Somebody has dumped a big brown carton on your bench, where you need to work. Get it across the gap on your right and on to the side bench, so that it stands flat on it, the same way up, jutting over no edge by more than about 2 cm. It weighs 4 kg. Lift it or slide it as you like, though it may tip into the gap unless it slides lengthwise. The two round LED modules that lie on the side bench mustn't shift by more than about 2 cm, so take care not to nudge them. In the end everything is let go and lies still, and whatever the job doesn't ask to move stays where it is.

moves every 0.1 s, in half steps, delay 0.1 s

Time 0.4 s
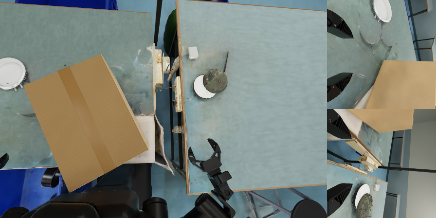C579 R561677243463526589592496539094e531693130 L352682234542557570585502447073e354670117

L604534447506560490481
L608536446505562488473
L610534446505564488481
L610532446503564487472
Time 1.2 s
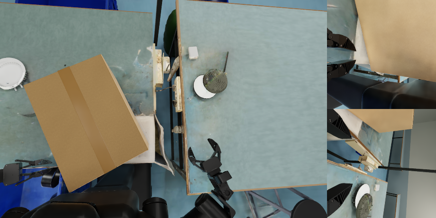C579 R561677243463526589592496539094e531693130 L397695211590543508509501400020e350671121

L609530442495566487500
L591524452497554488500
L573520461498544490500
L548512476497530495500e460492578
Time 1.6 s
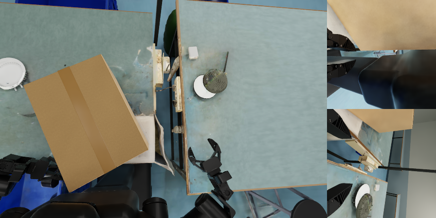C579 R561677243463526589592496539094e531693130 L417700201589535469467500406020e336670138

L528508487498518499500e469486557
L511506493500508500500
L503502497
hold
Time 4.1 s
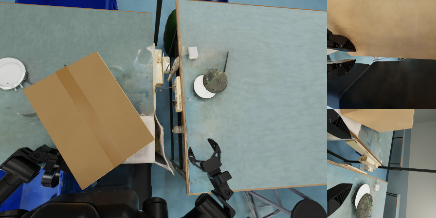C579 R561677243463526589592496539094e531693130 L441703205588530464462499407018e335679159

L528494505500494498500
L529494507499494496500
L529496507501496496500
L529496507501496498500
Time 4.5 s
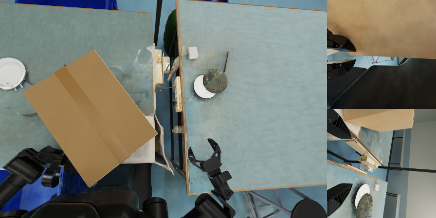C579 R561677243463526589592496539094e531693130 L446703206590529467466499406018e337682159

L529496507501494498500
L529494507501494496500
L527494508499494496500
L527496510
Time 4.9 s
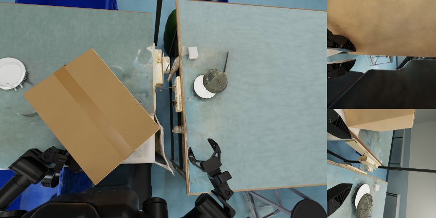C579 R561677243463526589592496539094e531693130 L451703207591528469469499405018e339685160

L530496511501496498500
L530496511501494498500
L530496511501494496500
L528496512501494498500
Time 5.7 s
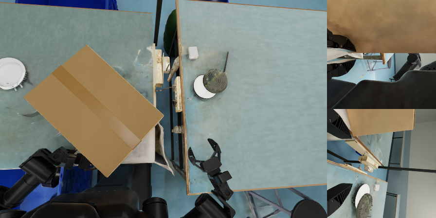C579 R561677243463526589592496539094e531693130 L462702210594526476475499403018e346692162

L526498514500492500500
L524498515502492500500
L524498515502492500500
L526498514502492500500
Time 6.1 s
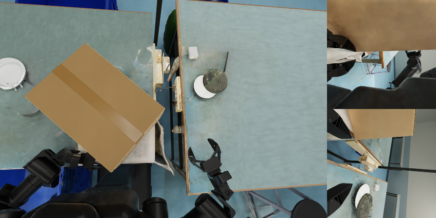C579 R561677243463526589592496539094e531693130 L467702212595526480480499402018e349695163

L526498514502492500500
L517496512
L516496513500494500500
L518496514500494500500
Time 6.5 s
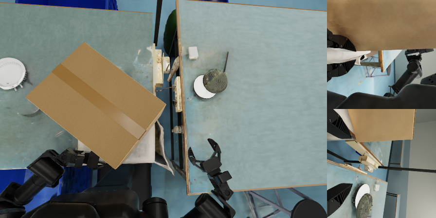C579 R561677243463526589592496539094e531693130 L471702214595526483483499401018e352697163

L518496514501494498500
L514496513501494498500
L514498513502494500500
L514500513
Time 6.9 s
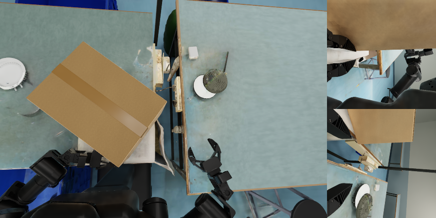C579 R561677243463526589592496539094e531693130 L474702215596526486486499401018e354699164

L511498512502496500500
L509498512
L509500512500494500500
L509500512
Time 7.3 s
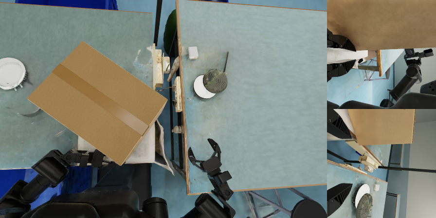C579 R561677243463526589592496539094e531693130 L476702216596525488488499401018e356700165

L507500513
L507500513
L507500513502496500500
L507502513
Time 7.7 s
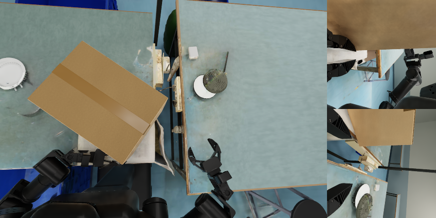C579 R561677243463526589592496539094e531693130 L477702217596525489488499401018e357701165

L507502513502494501500
L507502511
L505500511
L507500513
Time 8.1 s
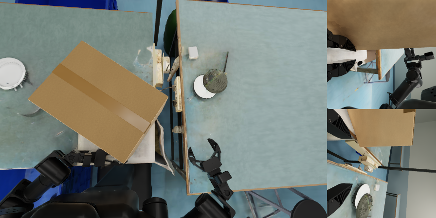C579 R561677243463526589592496539094e531693130 L478702217596526490490499400018e358701165

L507500513500496500500
L507500513
L507502513502494500500
L507502513
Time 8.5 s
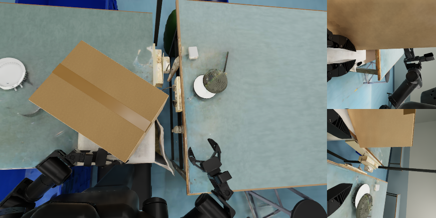C579 R561677243463526589592496539094e531693130 L480702218596526491491499400018e359702166

L503502512
L500502510
L500502510
L500502510
L500502510
L502502510
L502502510
L500502510
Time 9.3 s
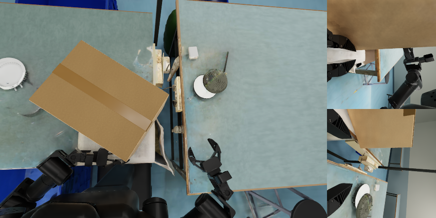C579 R561677243463526589592496539094e531693130 L481702219596525492492500400018e360702166

L500502510
L500502510
L502502510
L502502510
L502502510
L500502510
L500502510
L500502510
L505502511
L508502515
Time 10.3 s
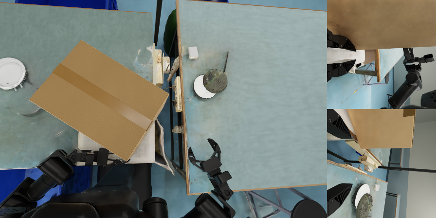C579 R561677243463526589592496539094e531693130 L481702219596525492492499400018e361703167

L511504518500494500500
L514504521500492500500
L517504525500490502500
L517502527502490501500
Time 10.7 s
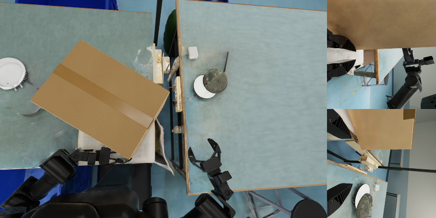C579 R561677243463526589592496539094e531693130 L484702221597525494494499400018e363704167

L510500522502492501500
L509500520502494500500
L512502524502492500500
L512502524500492502500
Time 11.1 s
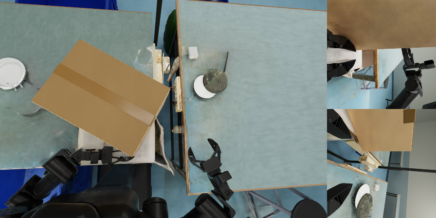C579 R561677243463526589592496539094e531693130 L486702223597525497497499400018e366705168

L510502524500492502500
L508502523502492501500
L508502523502494501500
L507502521502494501500
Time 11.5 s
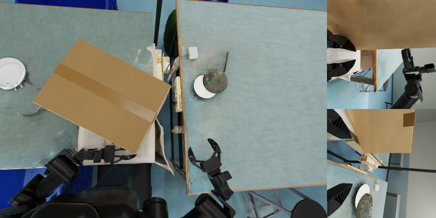C579 R561677243463526589592496539094e531693130 L489702225597525499500499400017e368706169

L505502519502494500500
L502502518502494500500
L503504520500494502500
L505504519500494502500
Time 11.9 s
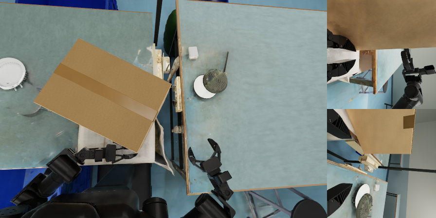C579 R561677243463526589592496539094e531693130 L490702226597525501501499400017e370707170

L505504519502494501500
L503504520502494501500
L503504520502494501500
L503504520500494502500
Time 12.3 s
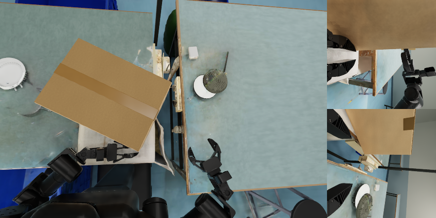C579 R561677243463526589592496539094e531693130 L491702227597525502502499400017e371707171

L502504518
L502504518
L502504518502494501500
L503504520502494501500
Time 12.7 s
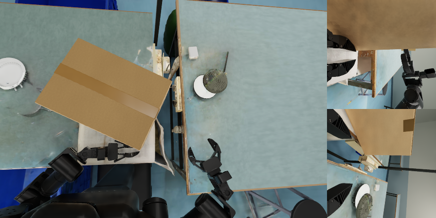C579 R561677243463526589592496539094e531693130 L492702228597525503503499400017e372708171

L503504520502494501500
L503504520500494502500
L500504518
L498504517
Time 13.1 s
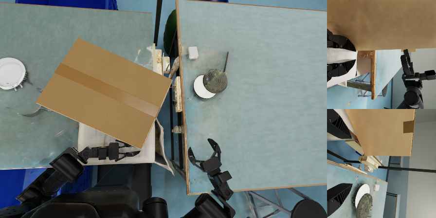C579 R561677243463526589592496539094e531693130 L493701229597525504505499400017e373708172

L498504515
L498504515
L498504515
L500500500500500500500
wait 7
R497502497 L486500503500498502500
R494504493 L472500505500496502500
R485508483500502502500 L437498505500490506500
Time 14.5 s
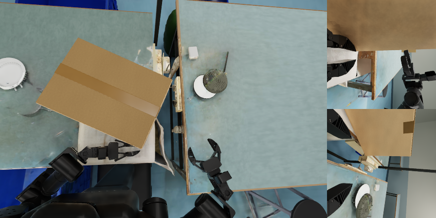C579 R561677242463525589592496539094e530693129 L492701230596526505506499400018e372707171

R479512474e459480461 L411496506498486509500
R475514467502504501500e454462439 L386492512499482511500
R472520462500506502500 L372494516499480513500
R469522460 L368496525499480513500
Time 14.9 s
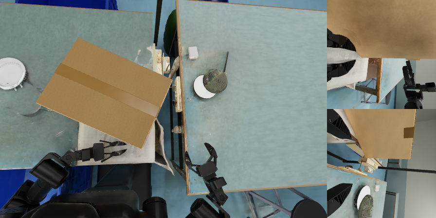C579 R557678237465522591593495537094e523686120 L472701232593532515516498401019e362703162

R468530456496502501500 L370498533497482513500
R471528458499504502500e502350425 L370500543497484513500
R470530456497504505500e501364448 L370500549497484511500
R468530456497504505500 L371502555497484511500
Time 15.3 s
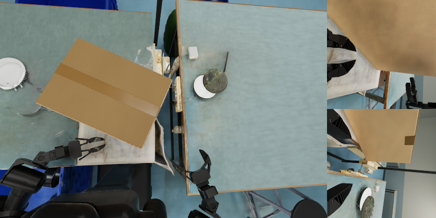C579 R551681230468521593594495534094e521659103 L446700239588540525528498404019e353696153

R469526458497504505500 L372502559499484511500
R471524460499504504500e499416486 L375502562498486509500
R471524460499504502500e502424491 L376502564496486509500e466476519
R469526458499504504500 L379500569496486509500e462476530
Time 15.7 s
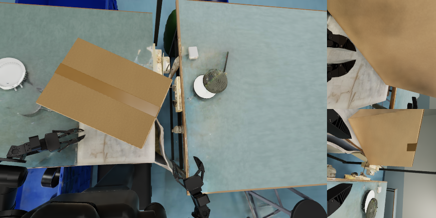C579 R545685222470519593595496531094e520642098 L421700251582547532537498407019e348692153

R469522460501506504500 L382500573498486509500
R474520461501506504500e500452500 L391500583498486509500
R471520460499504504500e504456501 L399500591498488507500
R469524460499504502500 L439502610497488505500
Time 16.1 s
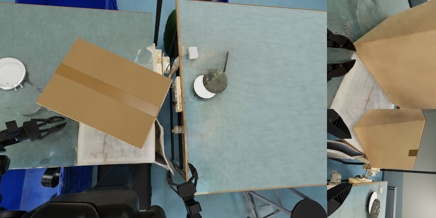C579 R538688214473518595596497528094e519633098 L397701267576552539546499411019e341687162

R471522460500506502500 L476506626497488505500
R474518461501506504500e500478502 L517502626499492504500
R472520462501506504500e505480503 L540502626499492502500
R469522460 L559500621498494500500
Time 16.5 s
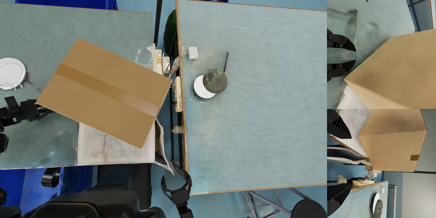C579 R532692206476516596597498525094e517628098 L393702292570556544554499416019e340685183

R471520460501504504500 L567500619500494500500
R476518463500506502500e500494500 L571498604500496500500
R477518467500506502500e509494502 L574500591498496500500
R479516472 L569498561
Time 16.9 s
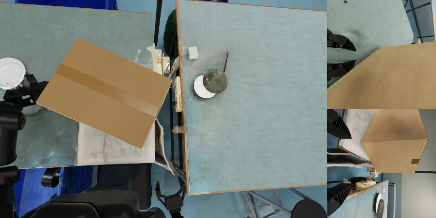C579 R527695199479514597598499521094e516627098 L406703315568556547558499419019e350685205

R484512477 L566498535
R490506486500502502500e521498503 L546500519
R494506491e536496505 L531500509
R492506494 L515500502
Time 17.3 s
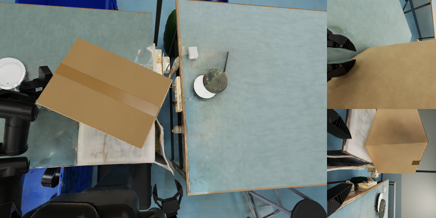C579 R524697195480514597598500520094e518626098 L417703322567557548559499419019e358685214

R497502497 L514500497
L513500495
L511500495
L511500495
L511500495
L513500495
L513500495
L515496492502500500500
L518494489
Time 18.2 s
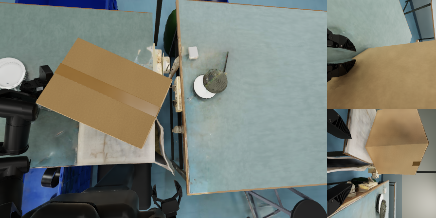C579 R524697195480514597598500520094e520626098 L417703323566557549560500420019e359685214

L525490483502500500500
L532488478
L541490473499506496500
L550492471499508494500
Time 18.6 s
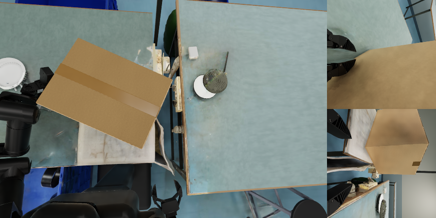C579 R524697195480514597598500520094e520626098 L417703322562558553564502423017e359686213

L554492470499508494500
L556494467499508496500
L554494468499508496500
L554496468499508494500
